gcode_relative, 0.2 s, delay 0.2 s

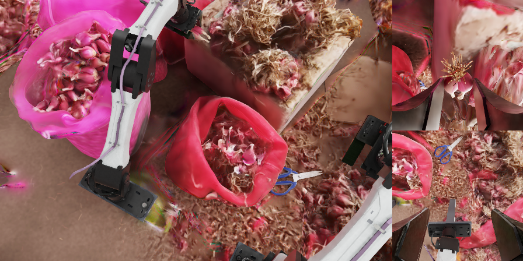R 272 -278 618, 47 -2 -88, -2 -100 1, 87. L 539 285 343, 28 2 -96, 96 -2 28, 39. Camera -68 -54 1385, 29 16 -94, 48 -88 0

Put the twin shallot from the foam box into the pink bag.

T2 G91 G1 X-25.2 Y9.7 Z31.7 A2.0 B0.8 C-5.1 S32.5
